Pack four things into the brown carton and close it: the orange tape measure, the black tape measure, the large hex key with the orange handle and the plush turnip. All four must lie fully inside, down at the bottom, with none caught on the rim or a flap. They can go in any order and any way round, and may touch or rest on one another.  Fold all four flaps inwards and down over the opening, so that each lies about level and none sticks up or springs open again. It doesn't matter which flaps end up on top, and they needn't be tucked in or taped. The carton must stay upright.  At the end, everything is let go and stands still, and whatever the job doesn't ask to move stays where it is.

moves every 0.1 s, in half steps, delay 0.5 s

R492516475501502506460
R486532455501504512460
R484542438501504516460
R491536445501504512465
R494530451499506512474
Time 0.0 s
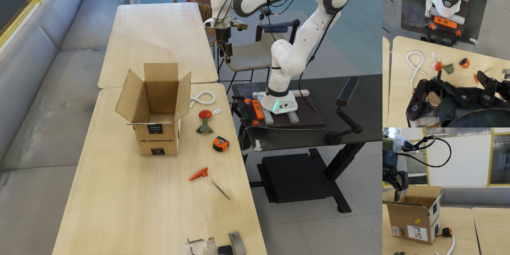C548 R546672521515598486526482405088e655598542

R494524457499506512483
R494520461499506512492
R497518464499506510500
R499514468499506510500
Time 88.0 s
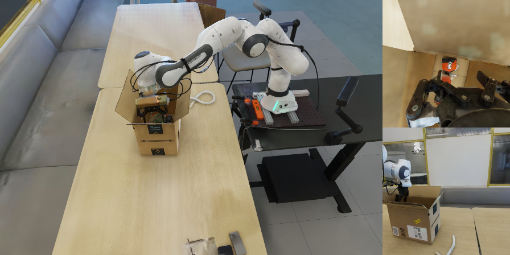C548 R458717456506598479401503483088e566632509

R547452448516470505500
R543480452516470503500
R540498453518470502500
R540526459520472498500
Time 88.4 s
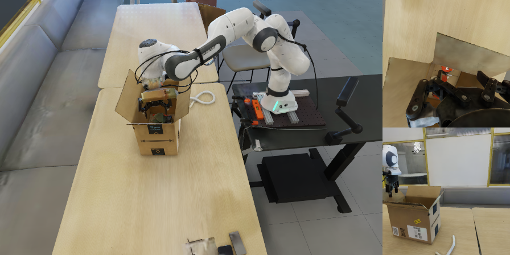C548 R464698445500599486405495470088e573625506

R538550463523474494500
R527572486523478492500
R518584506521480490500
R505566531517486492500
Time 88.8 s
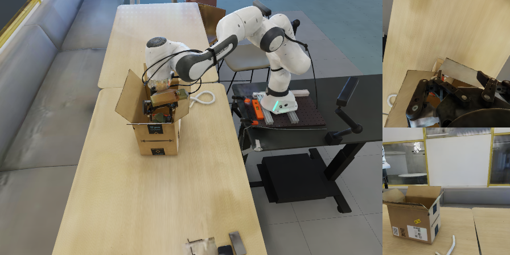C548 R471690435496600492410493457088e577623501

R498540546513488491500
R490504567509492495500
R484478583506494497500
R484466591504496496500
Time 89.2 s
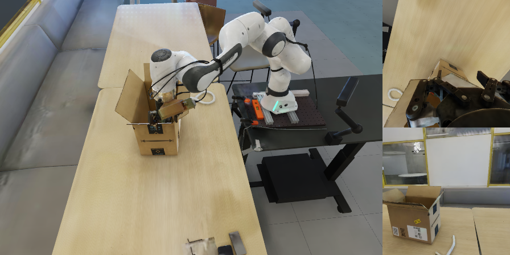C548 R477696429498600501414499449088e577626497

R485468599502496496500
R487476603500494496500
R489486599499494494500
R487504595498494496500
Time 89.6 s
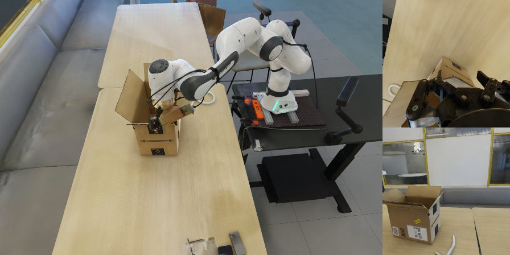C548 R475703433500600506416503447088e575629496

R484518591496494496500
R483528581494494497500
R481544571494494497500
R482558563494494497500
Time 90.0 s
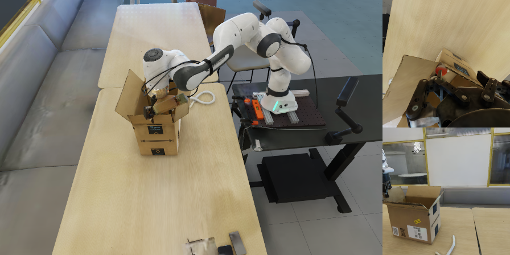C548 R469699446499600507415503448088e574627500

R485560551494492497500
R489576535496492496500
R492588523496492496500
R497576512498492496500
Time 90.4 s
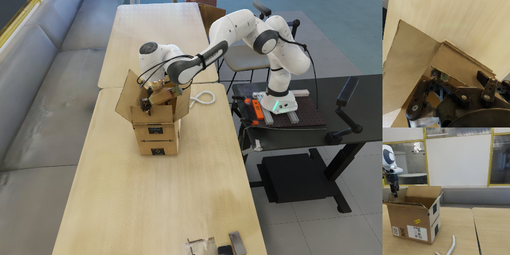C548 R464701459500600507415503448088e573626505

R501554506496492496500
R504528502496494498500
R505496529496498498500
R505482555494504495500
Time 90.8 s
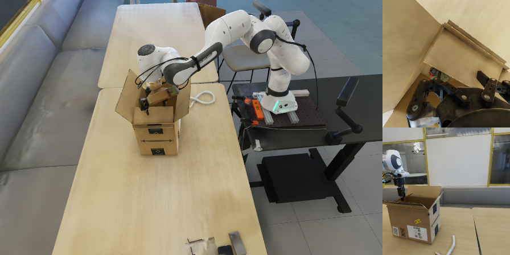C548 R460710467500600506415503448088e571627507

R506474569494506495500
R511462581493508493500
R520454586493508491500
R529456579493508491500
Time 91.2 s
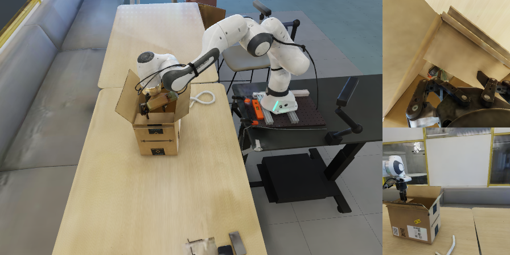C548 R459717468501600506415504447088e569630507

R533454579495508491500
R535456580495508491500
R535460574495508491500
R535460578493508491500
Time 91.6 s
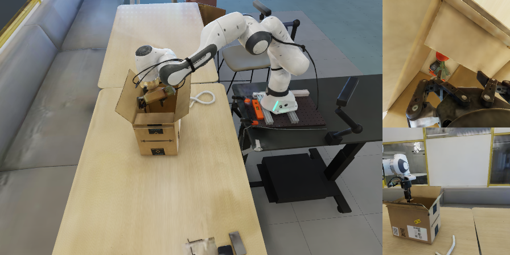C548 R455714477500600506412503452088e568628510

R535460580493510491500
R535462576493508491500
R535460578493508493500
R535460580493508493500
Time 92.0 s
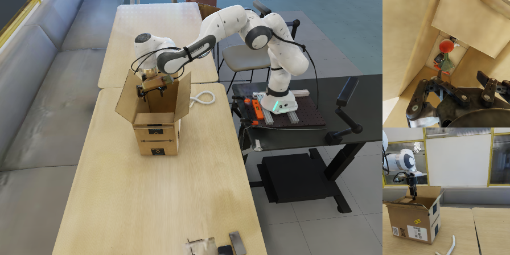C548 R454707489501600505409503458088e570625514

R536464572493508493500
R537464576493508493500
R537464578492508495500
R536466572494508495500
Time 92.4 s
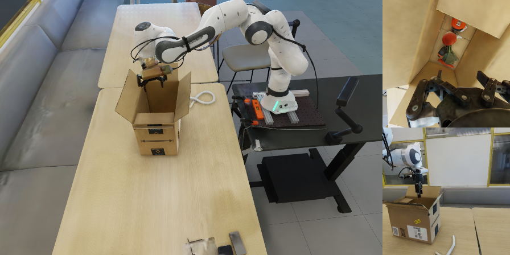C548 R454701501502600504406503465088e571621519

R535466576492508495500
R537466578492510495500
R536470572492510495500
R535474576492510497500
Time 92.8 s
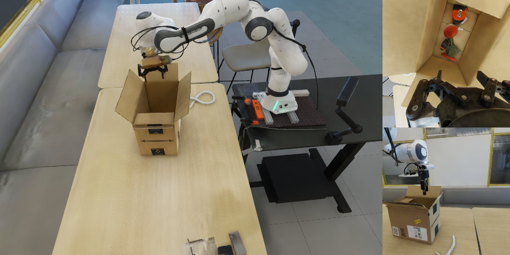C548 R455696513502600503404503472088e573619523

R535476578492510497500
R536480572494510497500
R535490574494510497500
R534500571492512497500
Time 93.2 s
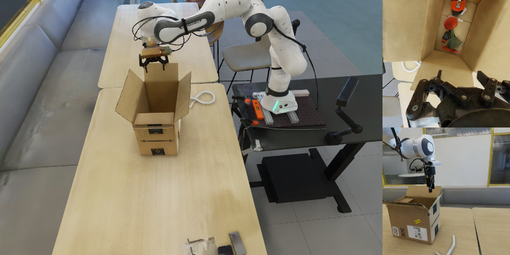C548 R455690526501600502402502480088e574616526

R532522565492512497500
R531540559494512497500
R527562537494510497500
R523578516494508497500
